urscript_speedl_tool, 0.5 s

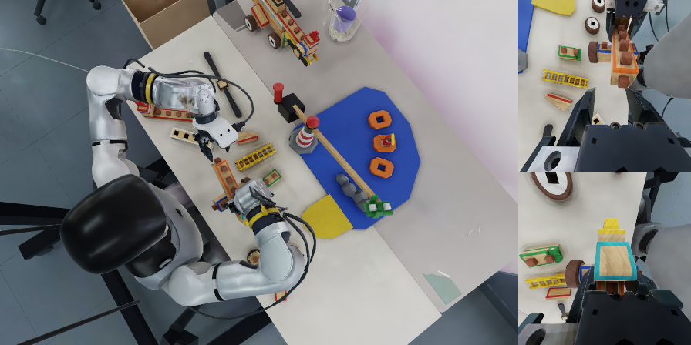R -57 786 63, -29 96 -6, -80 -27 -54, 31. L -103 729 183, 18 80 -57, -75 -26 -60, 43. Camera 900, 0 98 19, 100 0 0

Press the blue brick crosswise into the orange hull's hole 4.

speedl(in_tool([-0.005, -0.004, -0.002, 0.02, -0.02, -0.01]), a=5) # right
rq_move(255) # right
speedl(in_tool([0.103, -0.010, -0.021, -0.03, 0.00, 0.00]), a=5) # left
rq_move(119) # left
